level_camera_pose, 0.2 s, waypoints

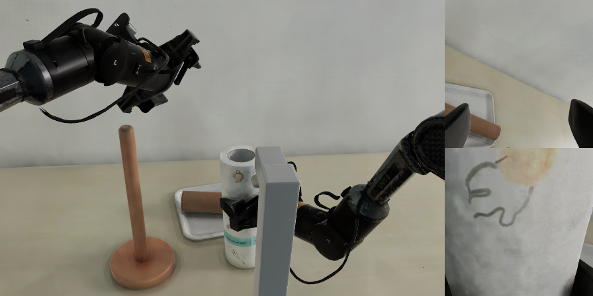R 40 457 614, -62 22 75, 77 1 63, 81. L -80 229 641, 34 45 83, 72 -69 8, 79. Camera 613, 0 50 87, 100 0 0
R510614404438522575577501563081 L480557410534545583572431508079

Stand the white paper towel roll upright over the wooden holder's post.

R510605403438519576577502563069 L475552403536535587576435494085
